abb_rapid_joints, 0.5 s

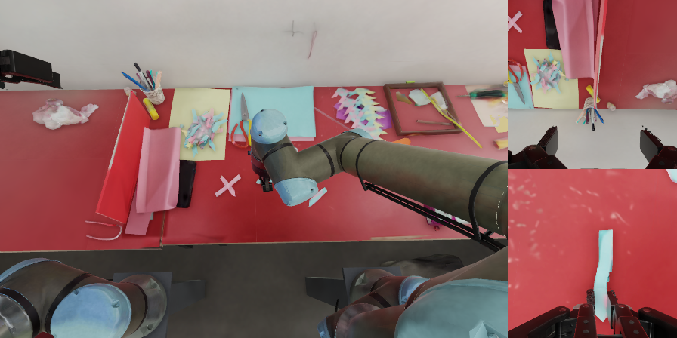R joints 114 -79 129 -141 -90 -73, 345 -25 26, 0 0 -100, -99 -13 0, 16. L joints 72 -127 111 -103 -82 -16, 371 377 438, 49 0 -87, 0 100 0, 87. Camera 70 14 758, 39 -1 -92, -2 -100 1
T_ROB_R: MoveAbsJ [113.5,-78.6,128.7,-140.7,-90.1,-73.2], vmax, fine, tool0;
T_ROB_R: g_MoveTo 15.6;
T_ROB_L: MoveAbsJ [71.7,-127.1,111.1,-102.8,-81.9,-15.6], vmax, fine, tool0;
T_ROB_L: g_MoveTo 87.4;

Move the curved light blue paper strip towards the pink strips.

T_ROB_R: MoveAbsJ [107.4,-79.2,133.0,-146.3,-80.8,-79.6], vmax, fine, tool0;
T_ROB_R: g_MoveTo 15.2;
